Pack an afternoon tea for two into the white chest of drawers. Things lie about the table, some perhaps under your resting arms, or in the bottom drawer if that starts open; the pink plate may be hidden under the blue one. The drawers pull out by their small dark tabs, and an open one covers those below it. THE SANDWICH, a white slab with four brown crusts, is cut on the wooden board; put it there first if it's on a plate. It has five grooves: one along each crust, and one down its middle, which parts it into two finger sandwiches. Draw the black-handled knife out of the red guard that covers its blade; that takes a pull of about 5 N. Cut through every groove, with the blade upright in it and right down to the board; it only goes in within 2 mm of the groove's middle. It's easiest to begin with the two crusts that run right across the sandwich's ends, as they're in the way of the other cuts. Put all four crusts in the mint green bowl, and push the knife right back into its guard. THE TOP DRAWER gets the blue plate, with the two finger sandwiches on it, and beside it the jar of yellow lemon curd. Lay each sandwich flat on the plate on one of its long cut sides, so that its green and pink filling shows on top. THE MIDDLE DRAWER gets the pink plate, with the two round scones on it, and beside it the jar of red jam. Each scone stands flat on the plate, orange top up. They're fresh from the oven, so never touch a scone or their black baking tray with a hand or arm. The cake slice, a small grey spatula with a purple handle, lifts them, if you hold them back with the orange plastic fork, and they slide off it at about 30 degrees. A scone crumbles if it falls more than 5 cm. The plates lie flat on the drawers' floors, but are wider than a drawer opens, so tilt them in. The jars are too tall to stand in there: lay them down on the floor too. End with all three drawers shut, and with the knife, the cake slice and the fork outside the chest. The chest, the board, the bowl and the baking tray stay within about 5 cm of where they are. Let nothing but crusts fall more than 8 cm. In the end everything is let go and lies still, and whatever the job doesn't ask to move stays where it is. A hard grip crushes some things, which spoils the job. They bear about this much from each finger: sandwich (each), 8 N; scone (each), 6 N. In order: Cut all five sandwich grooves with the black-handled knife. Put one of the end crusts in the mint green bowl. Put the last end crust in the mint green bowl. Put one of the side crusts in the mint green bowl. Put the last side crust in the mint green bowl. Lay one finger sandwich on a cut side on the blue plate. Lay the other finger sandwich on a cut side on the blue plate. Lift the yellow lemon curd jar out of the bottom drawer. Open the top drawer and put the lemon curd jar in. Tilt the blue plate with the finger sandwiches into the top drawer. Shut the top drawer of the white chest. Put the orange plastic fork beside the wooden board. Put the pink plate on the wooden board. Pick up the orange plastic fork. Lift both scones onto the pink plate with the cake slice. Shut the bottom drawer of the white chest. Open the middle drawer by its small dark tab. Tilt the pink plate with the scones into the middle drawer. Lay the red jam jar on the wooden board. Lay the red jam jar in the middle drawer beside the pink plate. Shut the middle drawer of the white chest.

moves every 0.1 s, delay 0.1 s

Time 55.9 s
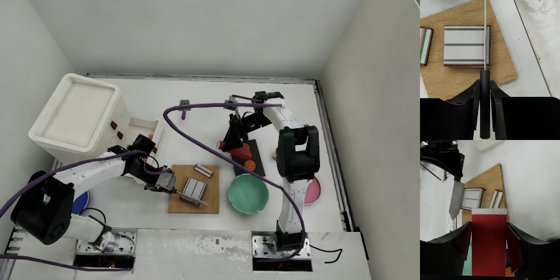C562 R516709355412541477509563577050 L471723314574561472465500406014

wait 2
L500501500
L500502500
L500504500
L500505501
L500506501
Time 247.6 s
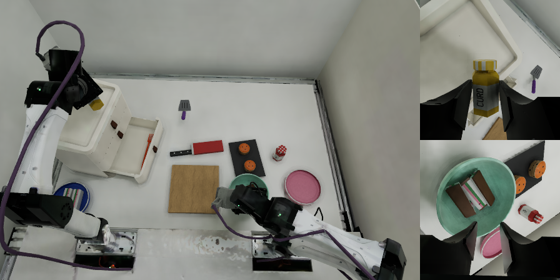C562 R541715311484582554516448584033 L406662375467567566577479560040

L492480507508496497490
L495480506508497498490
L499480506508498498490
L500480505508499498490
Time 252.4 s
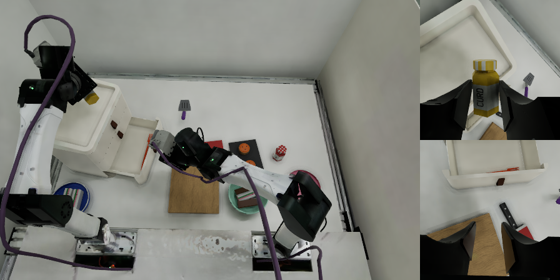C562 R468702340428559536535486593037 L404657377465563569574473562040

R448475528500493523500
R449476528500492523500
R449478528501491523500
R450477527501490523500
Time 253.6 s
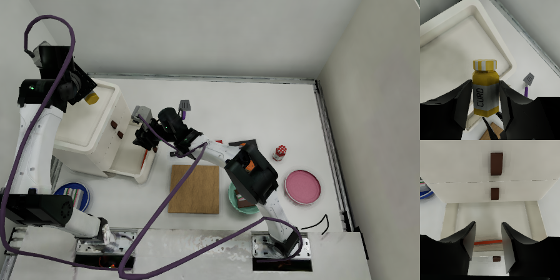C562 R435702360406527521522502597037 L404657377465563569574473562040

R483485507503496507500
R485489505502496506500
R486488504502497506500
R488487504501497506500
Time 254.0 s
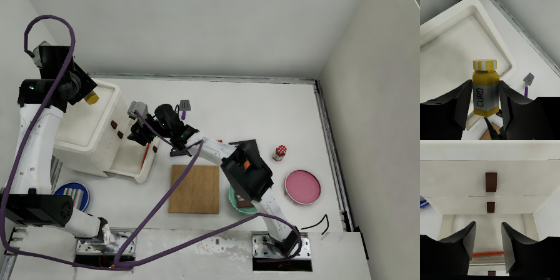C562 R431700363405523521522501598037 L404657377465563569574473562040

R488487504502497506500
R488487503502497506500
R490488501502497505500
R492489500501497504500
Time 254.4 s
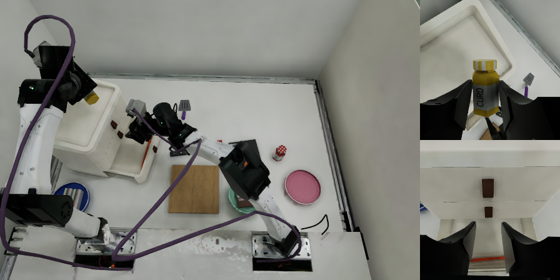C562 R429699365405521521522501598037 L404657377465563569574473562040

R493489499502497504500
R494489499501497504500
R495491498501497504500
R495492498501497504500
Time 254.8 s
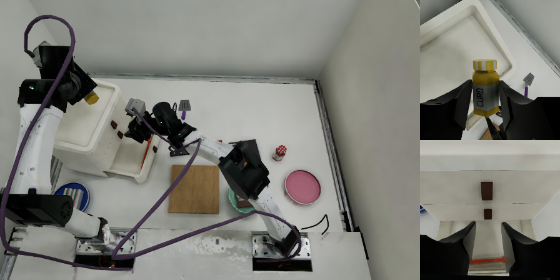C562 R429698365404521521522501598037 L404657377465563569574473562040

R495492499501497503500
R496493499501498503500
R498495500
R500497500
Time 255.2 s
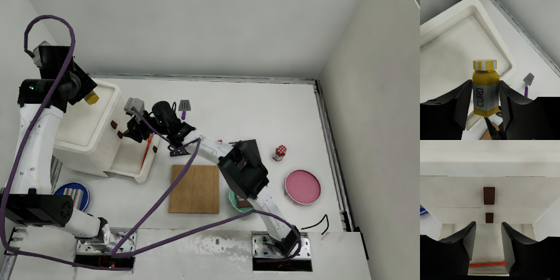C562 R427697365403518519519501598037 L404657377465563569574473562040

hold
hold
R501502500
R501502500
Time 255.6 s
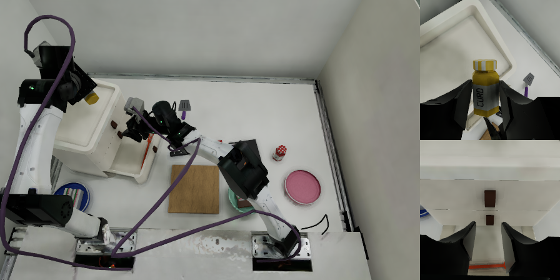C562 R427696364403517518519501598037 L404657377465563569574473562040

R501502500
R501502500
R501502500
R501502500
R501502500
R493506502499501498500
R487509504498502496500
R485509504498502496500
R484509502498501496500
R486508500498501496500
R486504501499501497500
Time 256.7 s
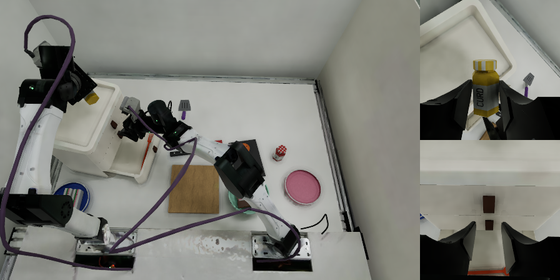C562 R423697365403518518518501598037 L404657377465563569574473562040

R489503502
R491502502500501498500
R491502501
R491500502500501499500
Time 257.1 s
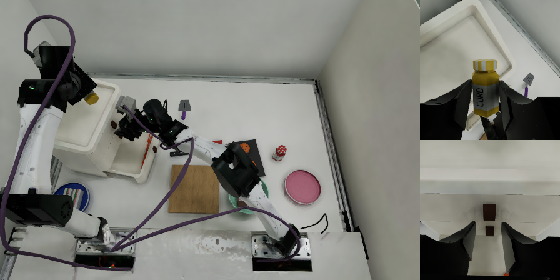C562 R420697366403517518518501598037 L404658377465563569574473562040

R490500501501501500500
R493501500
R495502500
R496501500
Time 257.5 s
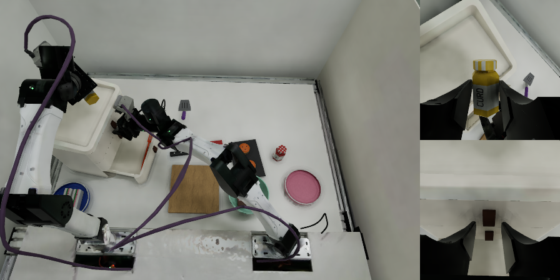C562 R418696366403517517518501598037 L404658377465563569574473562040

R496500501
R497500501
R497500501
R497501500
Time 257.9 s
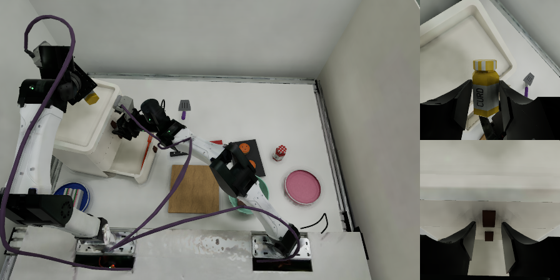C562 R418696367403517518518501598037 L404658377465563569574473562040

R498501500
R499502499
R501503500
R501502500
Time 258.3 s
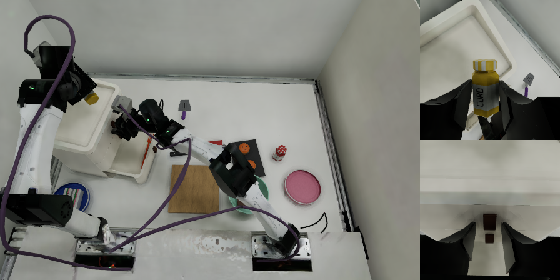C562 R417696366403517519519500598037 L404658377465563569574473562040

R501502500
hold
hold
R501500500500500500469
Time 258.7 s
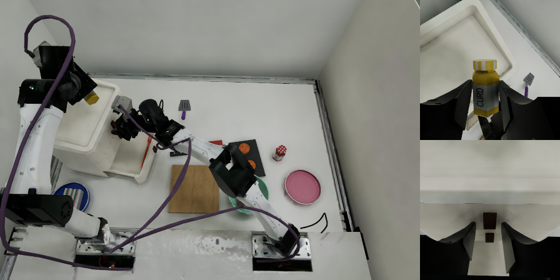C562 R417696366403517519519501598037 L404658377465563569574473562040

R501500500500500500469
R501501500500500500478
R501500500500499500491
R501500500500499500491
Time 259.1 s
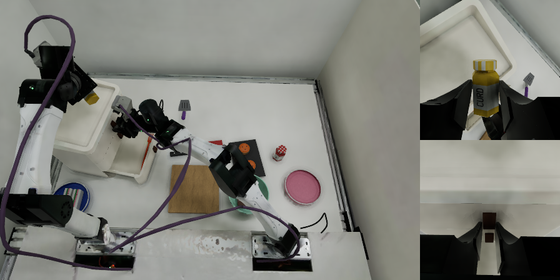C562 R417696367403517519519501598017 L404658377465563569574473562040

R501500500500499500491
R515488498502499502490
R530477497504499505490
R543479493504499504490
R549481490503498503490
R548482490503498503490
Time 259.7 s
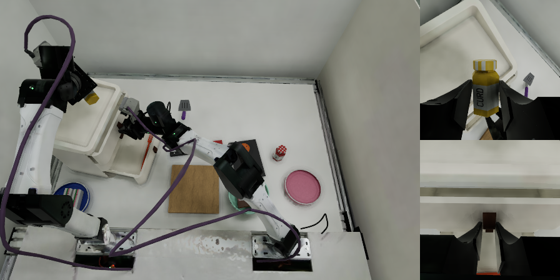C562 R425696365403517520520501598017 L404658377465563569574473562040

R547483490503497503490
R547484490503497502490
R547485490503498502490
R541486491503498502490
